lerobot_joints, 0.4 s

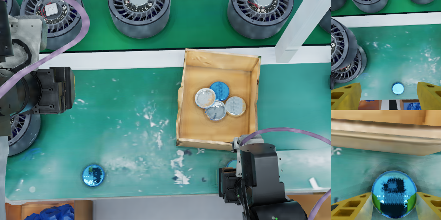R joints 5 34 13 -44 1 5, 152 -157 22, 43 3 -90, 2 -100 -3, 44. L joints 5 73 88 -80 2 5, 265 186 277, 42 0 -91, -1 -100 -1, 59. Camera 52 0 816, 30 -1 -96, -3 -100 0
{"right_j1.pos": 5.4, "right_j2.pos": 33.6, "right_j3.pos": 12.9, "right_j4.pos": -44.2, "right_j5.pos": 0.8, "right_j6.pos": 4.7, "right_grip.pos": 47, "left_j1.pos": 5.2, "left_j2.pos": 73.1, "left_j3.pos": 87.5, "left_j4.pos": -79.8, "left_j5.pos": 2.2, "left_j6.pos": 5.1, "left_grip.pos": 63}

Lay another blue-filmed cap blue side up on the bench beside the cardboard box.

{"right_j1.pos": 5.4, "right_j2.pos": 34.1, "right_j3.pos": 13.0, "right_j4.pos": -42.7, "right_j5.pos": 1.6, "right_j6.pos": 3.4, "right_grip.pos": 63, "left_j1.pos": 5.2, "left_j2.pos": 73.1, "left_j3.pos": 87.5, "left_j4.pos": -79.8, "left_j5.pos": 2.2, "left_j6.pos": 5.1, "left_grip.pos": 63}
